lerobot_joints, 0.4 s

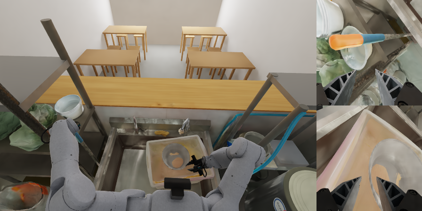R joints 43 -65 -98 -118 29 -36 -16, 302 -133 376, 7 68 -73, 79 40 46, 25. L joints 80 59 -56 -86 -57 23 -50, 312 644 725, 33 52 -79, -50 -62 -61, 33. Camera -112 74 1457, 70 3 -71, 4 -100 0
{"right_j1.pos": 42.7, "right_j2.pos": -64.5, "right_j3.pos": -98.4, "right_j4.pos": -118.1, "right_j5.pos": 28.6, "right_j6.pos": -36.5, "right_j7.pos": -15.6, "right_grip.pos": 31, "left_j1.pos": 80.1, "left_j2.pos": 58.8, "left_j3.pos": -56.3, "left_j4.pos": -85.6, "left_j5.pos": -57.0, "left_j6.pos": 22.7, "left_j7.pos": -49.6, "left_grip.pos": 39}

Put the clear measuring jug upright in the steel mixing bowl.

{"right_j1.pos": 60.0, "right_j2.pos": -66.1, "right_j3.pos": -112.2, "right_j4.pos": -120.4, "right_j5.pos": 37.7, "right_j6.pos": -46.4, "right_j7.pos": -9.4, "right_grip.pos": 37, "left_j1.pos": 80.1, "left_j2.pos": 58.8, "left_j3.pos": -56.3, "left_j4.pos": -85.6, "left_j5.pos": -57.0, "left_j6.pos": 22.7, "left_j7.pos": -49.6, "left_grip.pos": 38}
